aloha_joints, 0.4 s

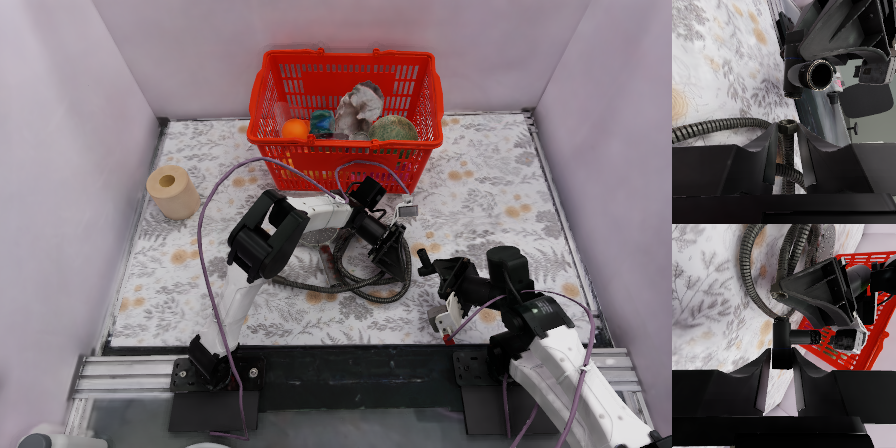R joints 18 27 16 -32 -31 -109, 192 -184 107, 45 68 -58, 40 43 81, 26. L joints -43 132 88 -23 77 13, 204 -108 67, -60 -77 -21, -58 25 77, 23. Camera -185 28 947, 51 1 -86, -1 -100 -3
[-0.752, 2.308, 1.535, -0.407, 1.349, 0.235, 0.26, 0.309, 0.463, 0.280, -0.556, -0.542, -1.908, 0.29]

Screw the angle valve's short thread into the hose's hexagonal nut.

[-0.747, 2.292, 1.564, -0.375, 1.392, 0.230, 0.00, 0.308, 0.451, 0.267, -0.473, -0.546, -1.900, 0.00]
